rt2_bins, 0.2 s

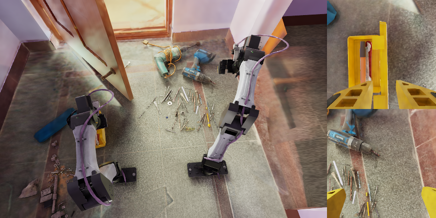R 420 -385 262, 48 -6 -87, -15 -99 -1, 94. L 233 294 167, 38 13 -91, 17 -98 -7, 28. Camera -142 -7 964, 47 -3 -88, -8 -100 -1

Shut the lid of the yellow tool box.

0 128 128 128 128 128 128 0 128 129 111 127 129 128 181
